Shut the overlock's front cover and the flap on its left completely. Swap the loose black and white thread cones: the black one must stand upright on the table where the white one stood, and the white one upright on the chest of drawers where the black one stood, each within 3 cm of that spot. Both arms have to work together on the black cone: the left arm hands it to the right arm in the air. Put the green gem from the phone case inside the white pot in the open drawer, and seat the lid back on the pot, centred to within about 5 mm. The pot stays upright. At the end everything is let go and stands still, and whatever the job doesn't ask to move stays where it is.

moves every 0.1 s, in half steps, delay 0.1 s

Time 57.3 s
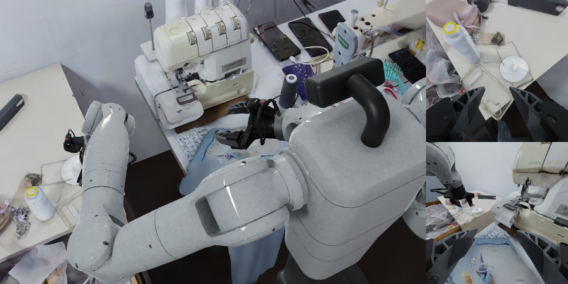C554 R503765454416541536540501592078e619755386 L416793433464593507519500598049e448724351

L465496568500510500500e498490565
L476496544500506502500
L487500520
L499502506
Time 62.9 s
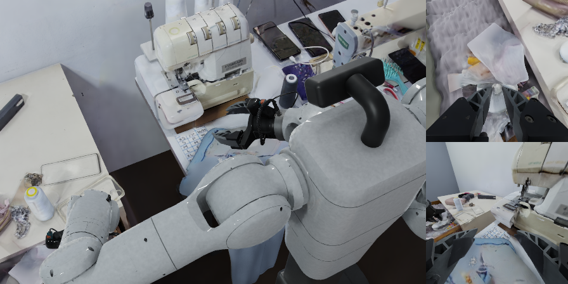C554 R503765454416541536540501592078e619755386 L407817383463593497490500600019e445702329

L494526499
L498522500
L498520500
L498512500
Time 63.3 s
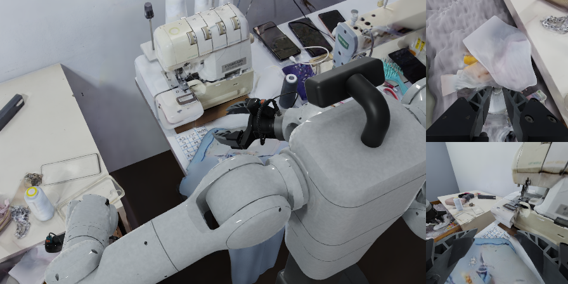C554 R503765454416541536540501592078e619755386 L406821383463593496489500599019e446706329

L500506500
hold
hold
L502504498
L502504498
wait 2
L502502500500500500520
L502502500500500500520
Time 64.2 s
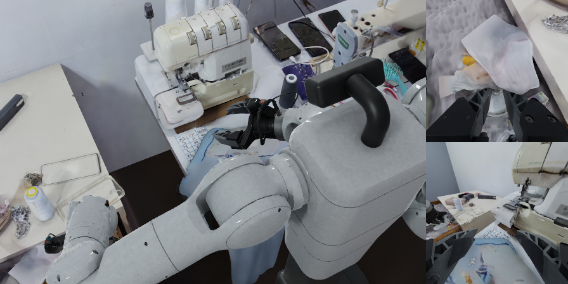C554 R503765454416541536540501592078e619755386 L406822383463593496489500599020e446707330

L500500500500500500516
L496496499
L496496499
hold
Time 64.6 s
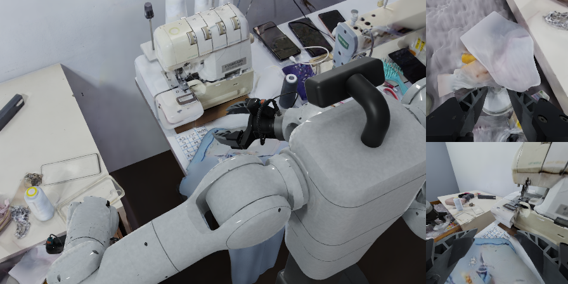C554 R503765454416541536540501592078e619755386 L406823383463593496490500599037e446708330

hold
L504488501
L510478502
L520452504500500500508
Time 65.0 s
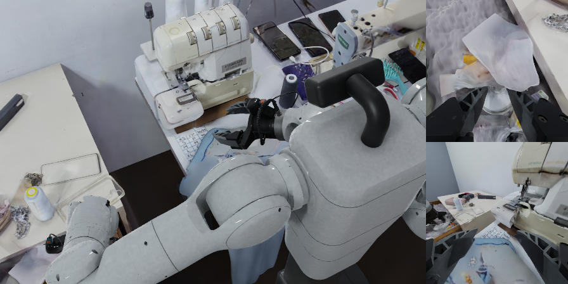C554 R503765454416541536540501592078e619755386 L406821383463593496489500599037e446705329

L528432504500500500508
L529422506500502500520
L532424505500502500516
L523444505500502500515
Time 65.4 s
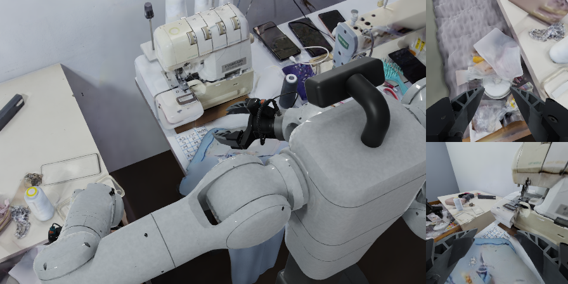C554 R503765454416541536540501592078e619755386 L411808383463593496489500599055e444695328

L518464504500502500507
L510484502
L502494502
hold
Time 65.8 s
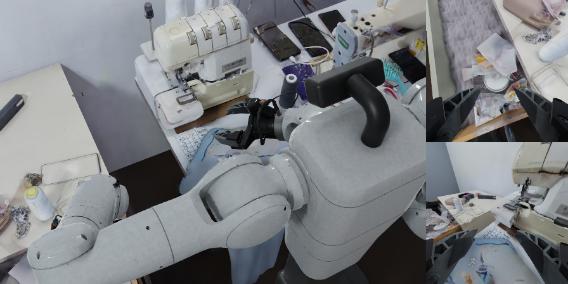C554 R503765454416541536540501592078e619755386 L414802384463593496489500599065e443687328

hold
hold
hold
hold
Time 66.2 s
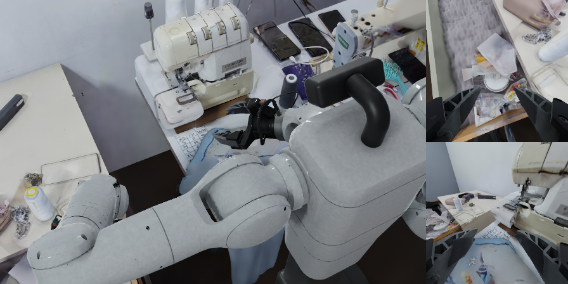C554 R503765454416541536540501592078e619755386 L414802384463593496489500599065e443687328

hold
hold
hold
hold
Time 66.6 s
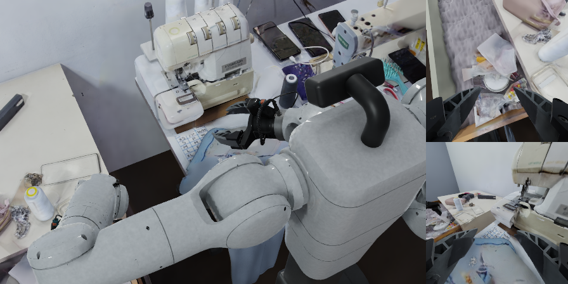C554 R503765454416541536540501592078e619755386 L414802384463593496489500599065e443687328

hold
hold
hold
hold
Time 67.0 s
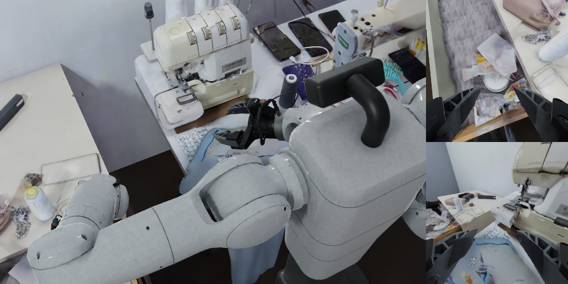C554 R503765454416541536540501592078e619755386 L414802384463593496489500599065e443687328

done
